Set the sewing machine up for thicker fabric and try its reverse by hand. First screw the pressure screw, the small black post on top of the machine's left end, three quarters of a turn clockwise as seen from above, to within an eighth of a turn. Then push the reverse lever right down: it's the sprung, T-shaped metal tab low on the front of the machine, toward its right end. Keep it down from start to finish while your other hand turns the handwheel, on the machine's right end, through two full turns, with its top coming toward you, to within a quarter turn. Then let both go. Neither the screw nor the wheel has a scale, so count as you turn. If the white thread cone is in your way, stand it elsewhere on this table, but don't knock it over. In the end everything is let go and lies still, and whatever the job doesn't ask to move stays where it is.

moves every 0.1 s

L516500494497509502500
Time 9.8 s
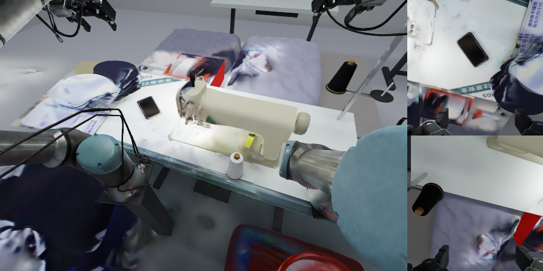C551 R589561404504587549400499508087 L411564421505589546400502508088

L532500489493517505500
L557501480490525507500
L577502473488531509500
L592505468487534510500
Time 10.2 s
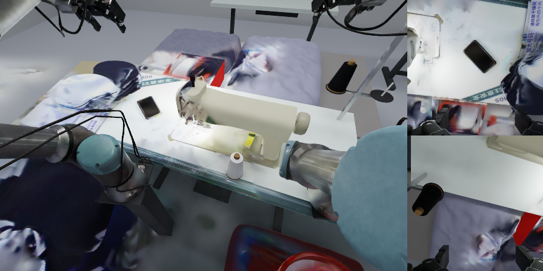C551 R589561404504587549400499508087 L422564418508592538403498525088

L600507464487535510500
L604512463487536511500
L605515462487536511500
L605522463487536511500
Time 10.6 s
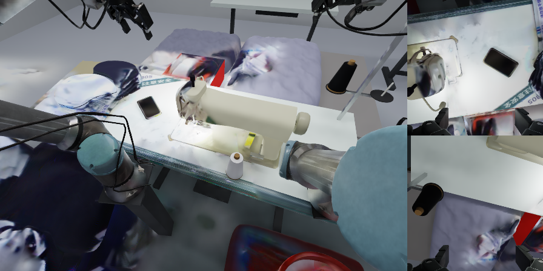C551 R589561404504587549400499508087 L447567410509596525415495553088

L605527463487536510500
L601539465486536510500
L597548467486536510500
L577548474486536510500
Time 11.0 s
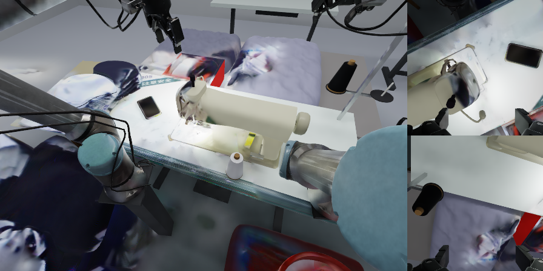C551 R589561404504587549400499508087 L471575401506599511435496576088

L559545480486536510500
L538532487490527508500
L522521492493519505500
L512511496496511503500
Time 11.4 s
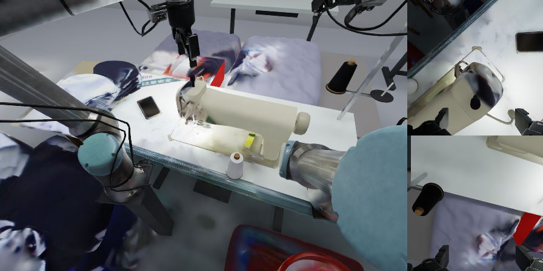C551 R589561404504587549400499508087 L482584398501600502454499589088

L506506498498505502500
L503502499
hold
hold
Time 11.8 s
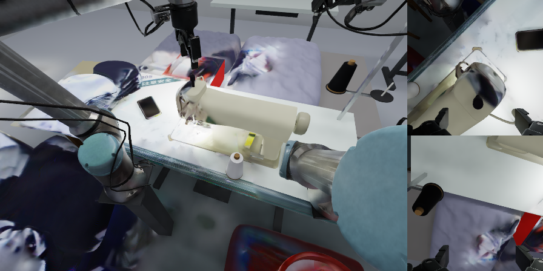C551 R589561404504587549400499508087 L483585397500600500458500591088

hold
hold
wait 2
L500511499500500499474
L502522499500500499474
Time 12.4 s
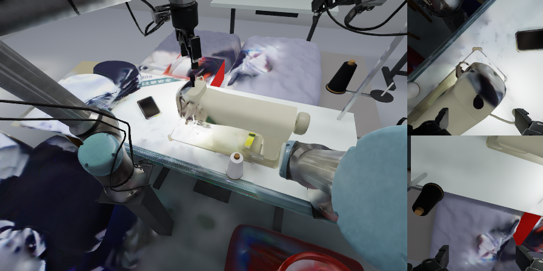C551 R589561404504587549400499508087 L483586397500600500458500591088

L502533498500500500460
L503540498500500500460
L502538498500500500463
L501535499500500500474
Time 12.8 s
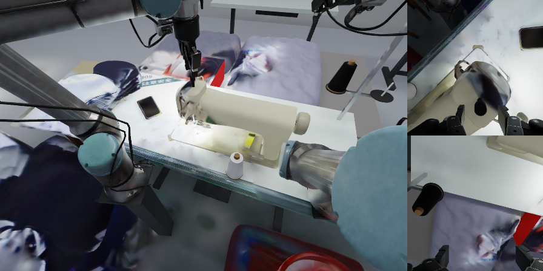C551 R589561404504587549400499508087 L484594397500600500458500591048

L500527500500500500485
L500520500500500500487
L500513500
L500508500
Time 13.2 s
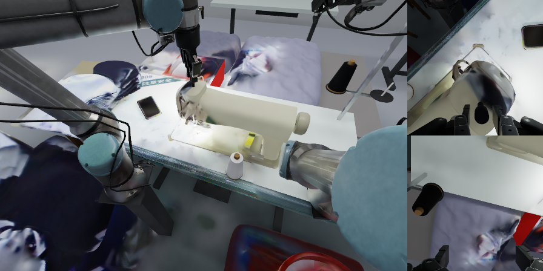C551 R589561404504587549400499508087 L484599397500600500458500591034

L500504500500500500466
L500502500500500500467
L500501500500500500466
hold
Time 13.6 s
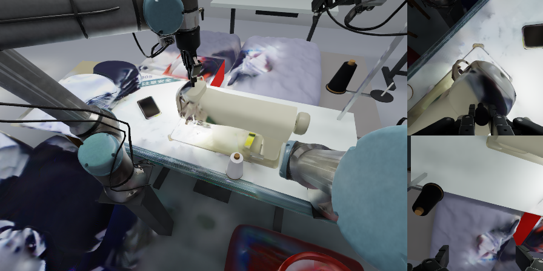C551 R589561404504587549400499508087 L484600397500600500458500591020

L500500500500500500481
L500500500500500500481
L500500500500514500481
L500500500500527500490
L500500500500549500490
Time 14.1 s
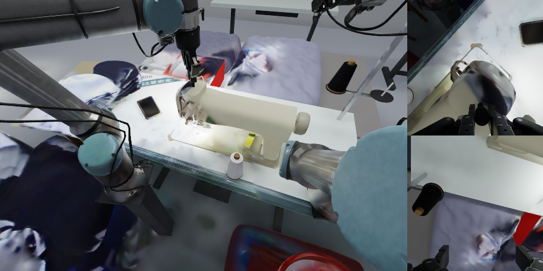C551 R589561404504587549400499508087 L484600397500600500467500594020

L500500500500566500490
L500500500500579500490
L500500500500587500490
L500500500500591500490
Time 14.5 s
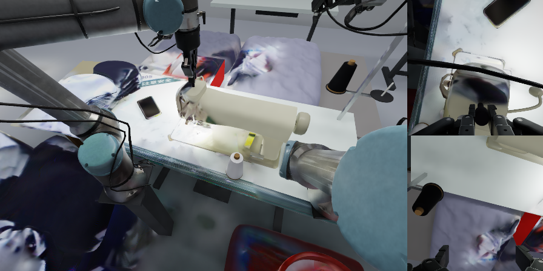C551 R589561404504587549400499508087 L484600397500600500517500599020

L500500500500594500490
L500500500500596500490
L500500499500599500490
L500500499500601500490
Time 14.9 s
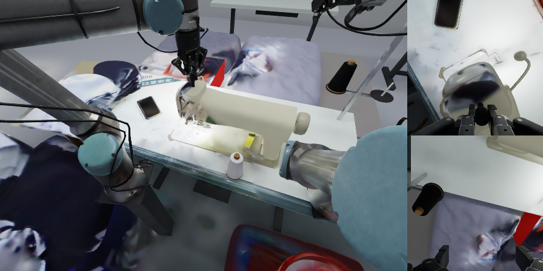C551 R589561404504587549400499508087 L484600397500600500582500557020

L500500499500603500490
L500500499500606500490
L500500499500608500490
L500500499500610500490
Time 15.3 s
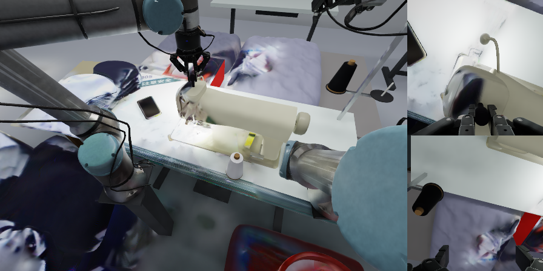C551 R589561404504587549400499508087 L484600397500600500600500491020

L500500499500613500490
L500500499500615500490
L499500499500617500490
L499500499500620500490
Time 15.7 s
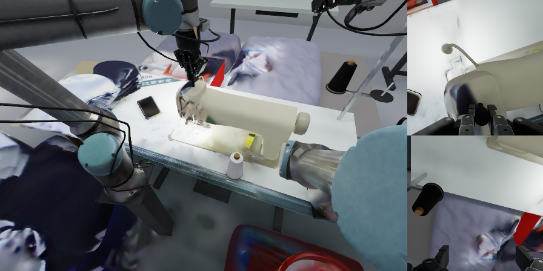C551 R589561404504587549400499508087 L484600397500600500570500429020

L499500499500622500490
L499500499500625500490
L499500499500627500490
L499500499500630500490
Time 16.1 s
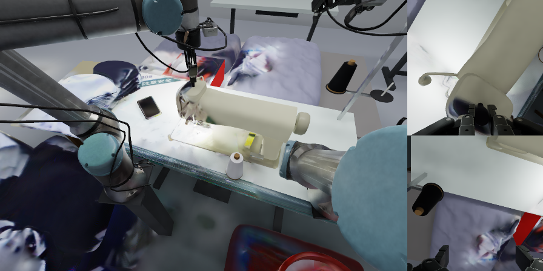C551 R589561404504587549400499508087 L484600397500600500508500400020

L499500499500632500490
L499500500500621500490
L499500500500610500490
L499500500500590500490
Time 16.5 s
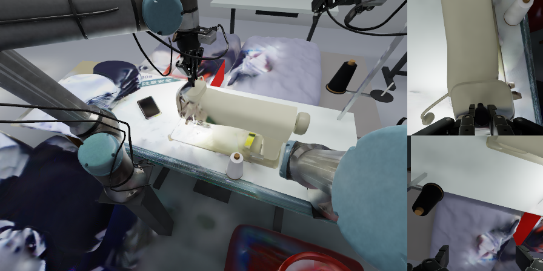C551 R589561404504587549400499508087 L484600397500600500442500419020

L499500500500570500490
L499500500500550500490
L499500500500531500490
L499500500500516500490
